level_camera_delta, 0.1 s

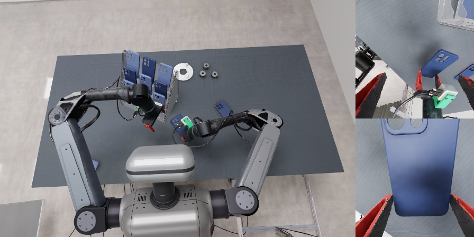R 50 999 246, -26 95 16, 80 12 59, 71. L -97 850 278, 19 98 -9, 46 -1 89, 97. Camera 1141, -1 95 32, 100 1 0

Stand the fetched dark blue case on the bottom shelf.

R457453494516465505488 L500500500500500500501
